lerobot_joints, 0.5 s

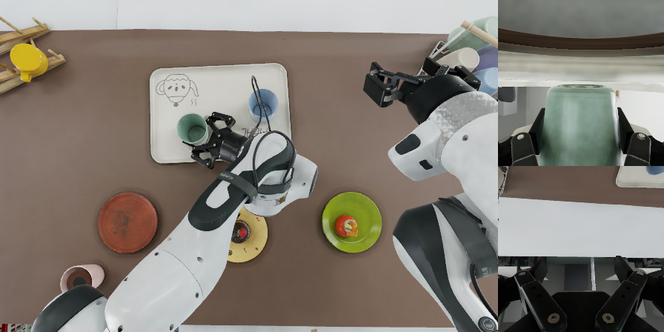R joints 28 -6 -15 -120 -19 162 -156, 674 -252 357, 74 8 -67, -9 100 2, 87. L joints -45 52 -4 -75 67 88 46, 638 143 41, 41 85 -33, -90 43 -2, 68. Camera 443 -1 862, 12 -1 -99, 0 -100 1
{"right_j1.pos": 27.6, "right_j2.pos": -5.8, "right_j3.pos": -15.4, "right_j4.pos": -120.1, "right_j5.pos": -19.3, "right_j6.pos": 162.1, "right_j7.pos": -155.8, "right_grip.pos": 99, "left_j1.pos": -45.2, "left_j2.pos": 52.5, "left_j3.pos": -3.8, "left_j4.pos": -75.2, "left_j5.pos": 66.6, "left_j6.pos": 87.6, "left_j7.pos": 46.0, "left_grip.pos": 77}

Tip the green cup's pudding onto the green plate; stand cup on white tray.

{"right_j1.pos": 27.6, "right_j2.pos": -5.8, "right_j3.pos": -15.4, "right_j4.pos": -120.1, "right_j5.pos": -19.3, "right_j6.pos": 162.1, "right_j7.pos": -155.8, "right_grip.pos": 100, "left_j1.pos": -45.8, "left_j2.pos": 55.3, "left_j3.pos": -3.5, "left_j4.pos": -71.4, "left_j5.pos": 66.6, "left_j6.pos": 85.8, "left_j7.pos": 47.6, "left_grip.pos": 100}
